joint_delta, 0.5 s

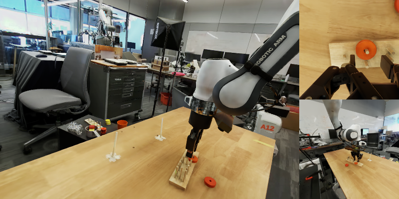R joints 13 31 -3 -123 3 156 -5, 560 90 46, 2 0 -100, -21 98 0, 44. Camera 357 602 393, 63 -72 -30, -72 -68 13

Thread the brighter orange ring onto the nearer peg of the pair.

R509399489475489410504540
